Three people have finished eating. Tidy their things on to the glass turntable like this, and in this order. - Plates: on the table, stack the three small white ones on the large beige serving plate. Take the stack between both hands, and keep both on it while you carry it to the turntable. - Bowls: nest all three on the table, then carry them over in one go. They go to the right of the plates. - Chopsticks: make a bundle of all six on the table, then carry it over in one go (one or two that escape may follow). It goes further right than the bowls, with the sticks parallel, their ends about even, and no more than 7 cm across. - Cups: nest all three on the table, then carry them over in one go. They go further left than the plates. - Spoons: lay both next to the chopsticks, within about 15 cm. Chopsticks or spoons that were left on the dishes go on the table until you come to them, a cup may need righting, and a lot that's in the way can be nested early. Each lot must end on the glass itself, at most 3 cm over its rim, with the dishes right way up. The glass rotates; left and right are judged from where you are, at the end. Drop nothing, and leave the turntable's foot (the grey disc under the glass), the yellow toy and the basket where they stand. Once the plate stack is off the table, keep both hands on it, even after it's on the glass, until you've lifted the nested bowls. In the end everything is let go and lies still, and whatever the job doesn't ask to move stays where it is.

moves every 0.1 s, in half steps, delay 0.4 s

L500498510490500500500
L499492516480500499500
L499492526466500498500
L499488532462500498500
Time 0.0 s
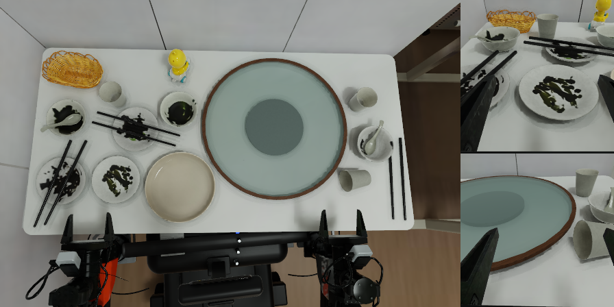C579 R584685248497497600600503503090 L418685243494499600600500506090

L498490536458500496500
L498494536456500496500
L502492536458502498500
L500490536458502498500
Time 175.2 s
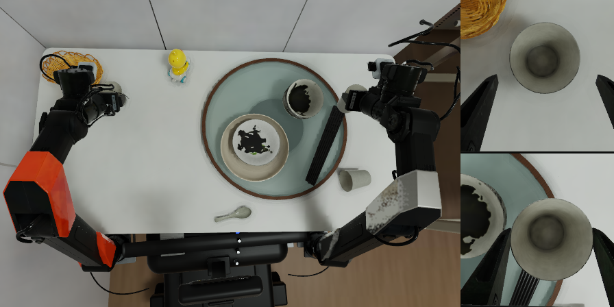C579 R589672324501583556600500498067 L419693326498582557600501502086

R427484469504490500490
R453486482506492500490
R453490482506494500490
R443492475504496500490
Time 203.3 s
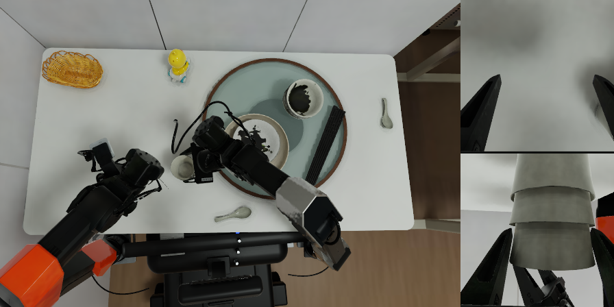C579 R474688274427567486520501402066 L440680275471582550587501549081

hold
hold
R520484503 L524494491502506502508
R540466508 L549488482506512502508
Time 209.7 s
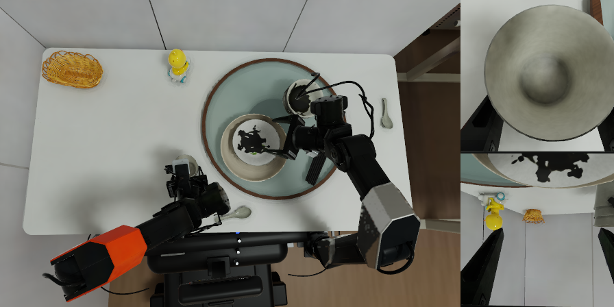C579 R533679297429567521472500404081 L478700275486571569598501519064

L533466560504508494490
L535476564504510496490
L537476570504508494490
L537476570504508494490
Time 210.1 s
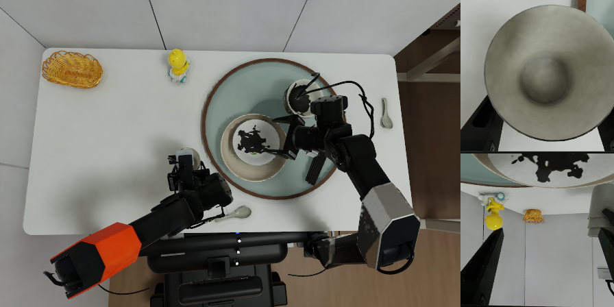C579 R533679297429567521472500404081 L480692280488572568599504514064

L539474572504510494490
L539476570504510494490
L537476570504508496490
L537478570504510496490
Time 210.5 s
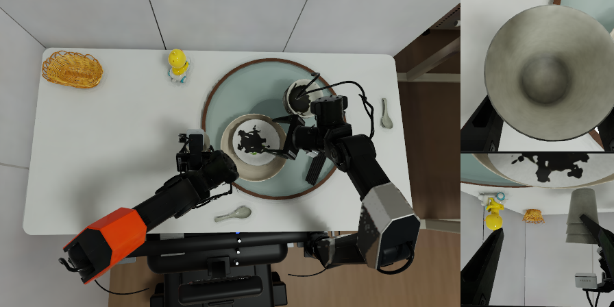C579 R533679297429567521472500404081 L487689291493573568600504505064

L539478570504510496490
L537486572504510496490
L539494570504510494490
L533498564504508496490
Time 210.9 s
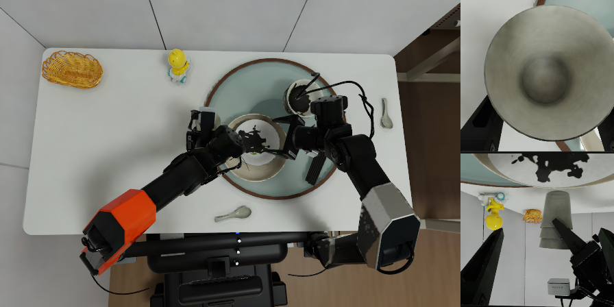C579 R533679297429567521472500404081 L495687306501573568600503496064

L522496543504504496490
L515506525504502496490
L509514512504504496490
L508514510504504496490
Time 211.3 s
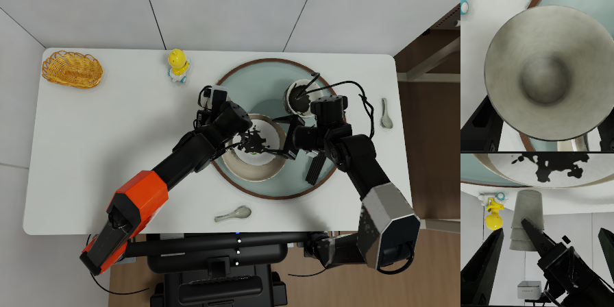C579 R533679297429567521472500404081 L501687318506573568599503488064

L504506506
L506496508506502494490
L506494506504502494490
L502494502
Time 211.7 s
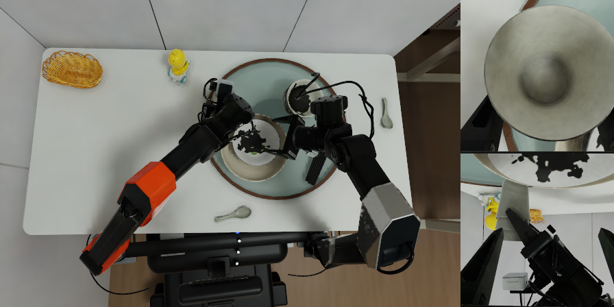C579 R533679297429567521472500404081 L503692322508573567599503486064

L500500500
L500504498
L500508498
L500504498
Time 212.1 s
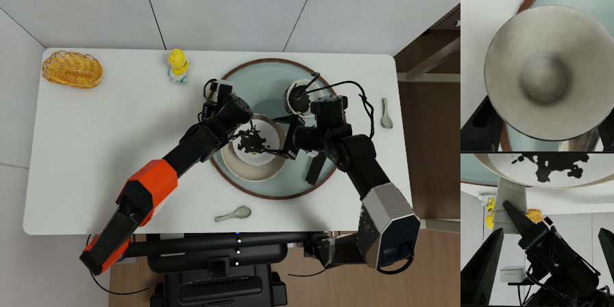C579 R533679297429567521472500404081 L504695323510572568599501485064

hold
hold
hold
L500500498500500500519
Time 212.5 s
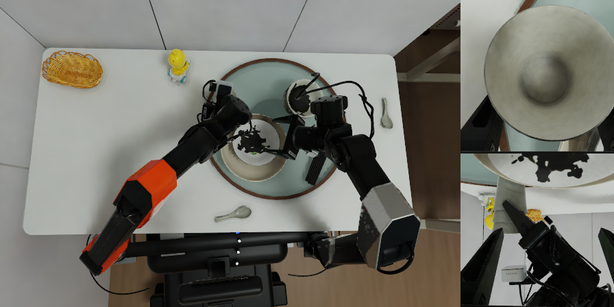C579 R533679297429567521472500404081 L504695323511571570599500485064

L500500498500500500519
L500500498500500500515
hold
hold
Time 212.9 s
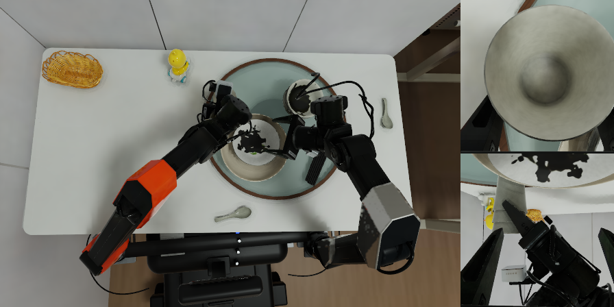C579 R533679297429567521472500404081 L504695323511571570599500485065

hold
hold
L499480482
L496462462
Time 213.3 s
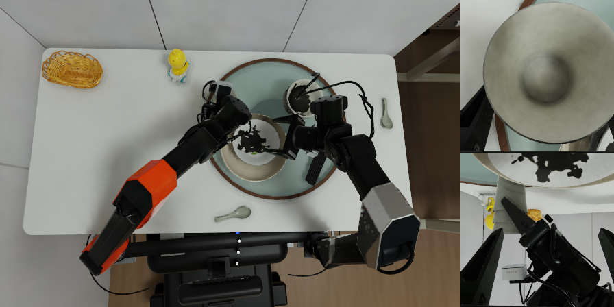C579 R533679297429567521472500404081 L504695323510571569599501485081

R491494478501494488460 L494442450
R480488453499488478460 L495432444
R480484463501490486465 L496454464
R480498461503488486484 L487462473502498500500
R478518445501486478495 L477462475500494500500
R474516445499486480500 L479468477
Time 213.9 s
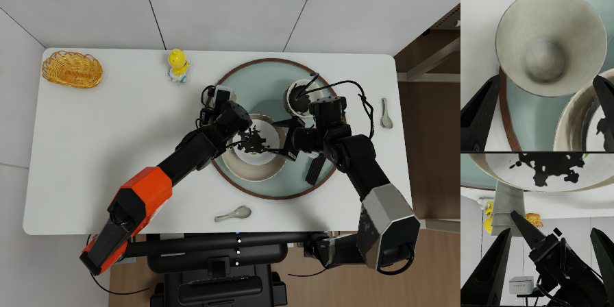C579 R533680295433571519474501404057 L503690317510572569599501485081

R476516447499486482500 L460474494502492498500
R478520447499486480500 L438484509502486498500
R477522441497486478500 L425492517500484500500
R477522441499484478500 L423488519502482500500
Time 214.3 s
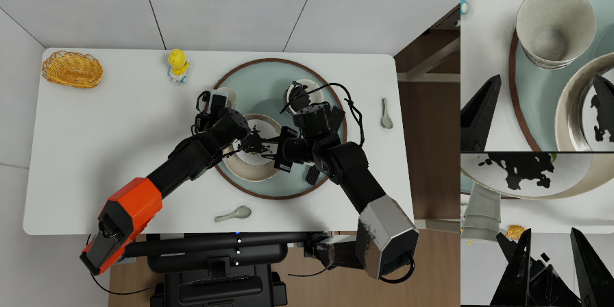C579 R529680286441579515482505402032 L500683312508572569599501487081

R477524443499484478500 L423486517502484500500
R479526443497486478500 L425488517500484498500
R477530439497484476500 L431494515500484498500
R475532435499482474500 L437502513502486500500
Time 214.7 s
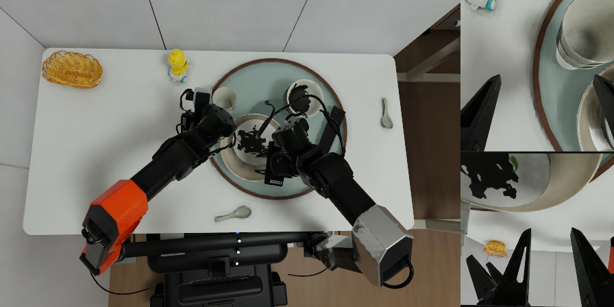C579 R525684277451587510492507401032 L489681313503572570600502494081

R476528447499484480500 L454504508502490500500
R476528447497484478500 L474500503500494500500
R479532443499484474500 L492496500
R476528449499486480500 L498496500
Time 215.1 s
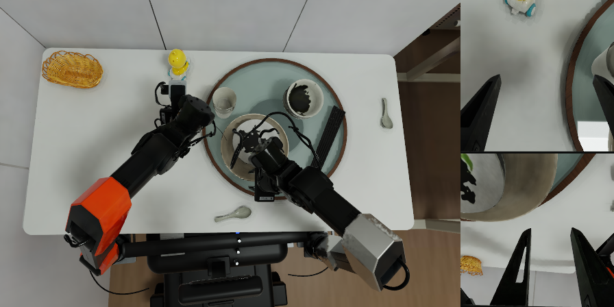C579 R520688265465593507502508400032 L475680316495571570600501505081

R480528453499486480500
R482528455499486480500
R480530457499488480500
R487522469501492484500
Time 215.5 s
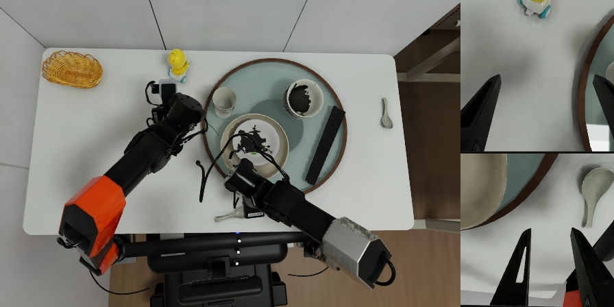C579 R516694255479598503513506401032 L471681317493571570600501508081

R491520478501492488500
R493520484500492490500
R493520486498494490500
R495516488498496492500
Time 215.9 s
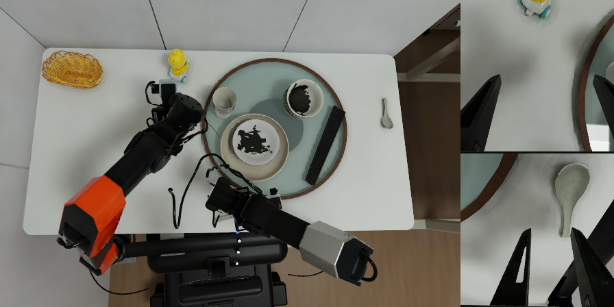C579 R513699247491600501521503402032 L471681317493571570600501509081

R496514490500496494500
R498512492500496494500
R496514492500496492500
R496516490500496492500
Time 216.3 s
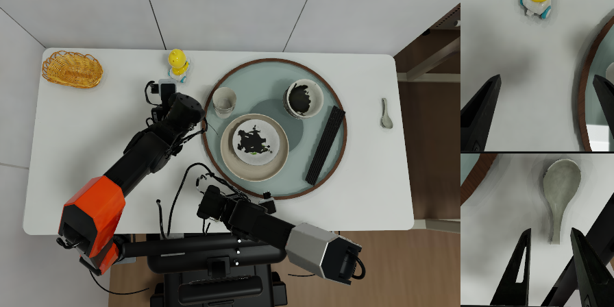C579 R512703244498600501525501403032 L471680317493571570600501509081

R496510492
R500504498
R500500500
hold
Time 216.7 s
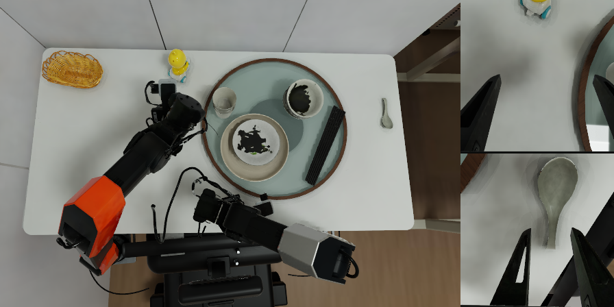C579 R511705242501600501528500404032 L471680317493571570600501509081

hold
R498514500
R496524498
R496528496500502498500
R498522496
R500518498
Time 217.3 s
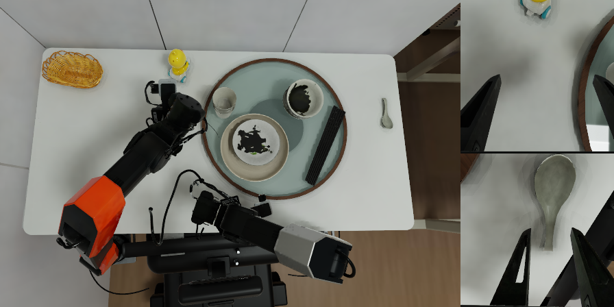C579 R511706242502600501529500404032 L471680317493571570600501509081

R502516498
R502518498
R502518498
R502516500
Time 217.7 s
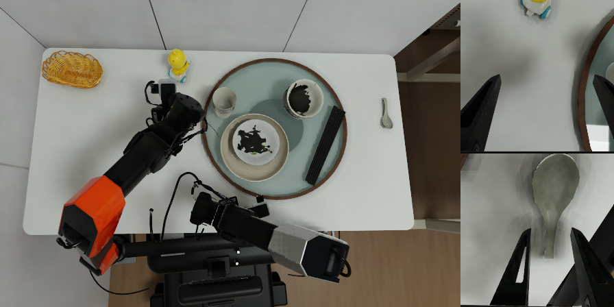C579 R510710241503600501528500404032 L471680317493571570600501509081

R500510500500500500468
R500506500500500500468
R500502500500500500482
R500502500500500500486
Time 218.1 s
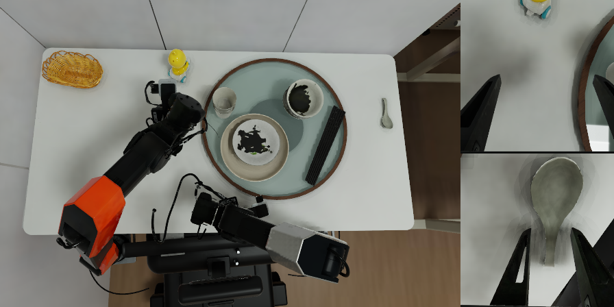C579 R510712241503600501528500404032 L471680317493571570600501509081

R500502500500500500486
R500502500500500500486
hold
hold
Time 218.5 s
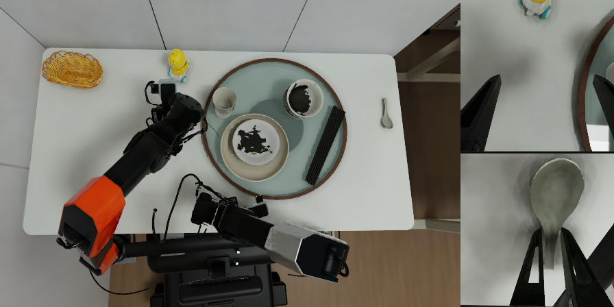C579 R510713241503600501528500404014 L471680317493571570600501509081

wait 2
R502474500500498498490
R504446502500496498490
R527430525500482502490
R550428544500470504490
R564446553502476504490
R560466549502480504490
R560480545500482500490
R560486547500482500490
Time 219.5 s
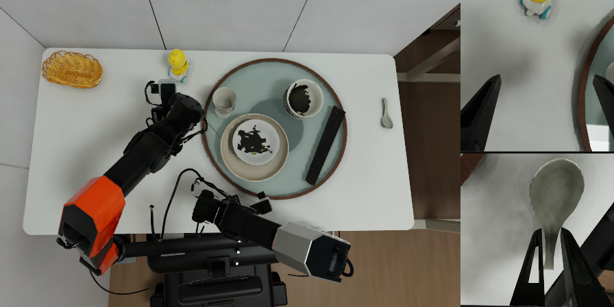C579 R514705243505600500538499408014 L471680317493571570600501509081

R562486547500480500490
R564486545500482500490
R562488545502482500490
R562490545502480502490
